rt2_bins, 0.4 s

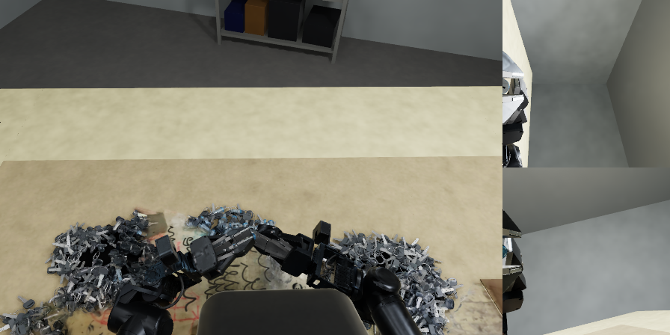R 446 -9 216, 34 89 30, -13 36 -92, 29. L 434 20 230, 34 -89 31, -93 -36 -1, 17. Camera -10 26 967, 66 -2 -75, -2 -100 1

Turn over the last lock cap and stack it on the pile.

0 134 114 120 113 121 128 183 126 146 124 146 142 138 228
